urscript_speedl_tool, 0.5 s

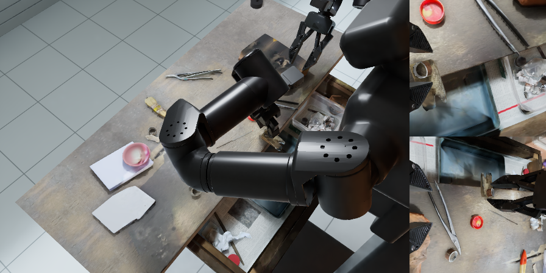R 295 896 866, -40 76 -51, -79 1 62, 41. L 192 987 679, 22 96 15, 56 1 -83, 39. Camera 1026, 0 83 55, 100 0 0

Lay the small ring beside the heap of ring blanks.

speedl(in_tool([0.000, 0.000, 0.000, 0.00, 0.00, 0.00]), a=5) # right
rq_move(152) # right
speedl(in_tool([-0.002, 0.002, 0.010, -0.01, -0.02, -0.01]), a=5) # left
rq_move(157) # left
